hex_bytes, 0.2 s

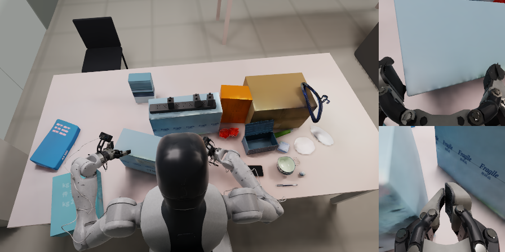R 13 1207 583, -85 18 50, 51 0 86, 0. L -405 1126 526, 51 54 67, 86 -27 -44, 120. Camera 1401, -1 86 51, 100 2 0

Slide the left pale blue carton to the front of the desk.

7BE86969C8538277FFFFF728A087A478084683504A
